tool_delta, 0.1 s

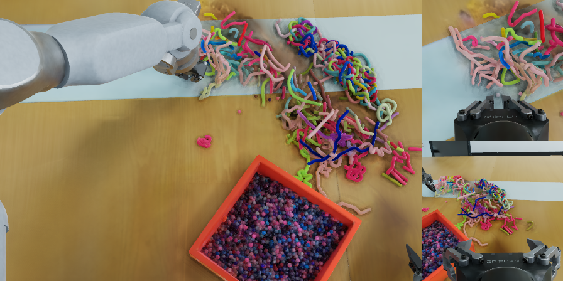R 373 840 143, -14 60 79, 99 2 16, 102. L -45 993 524, 9 97 23, 94 -1 -34, 15. Camera 1009, 0 94 35, 100 0 0

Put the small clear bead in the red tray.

L501501505500500500501
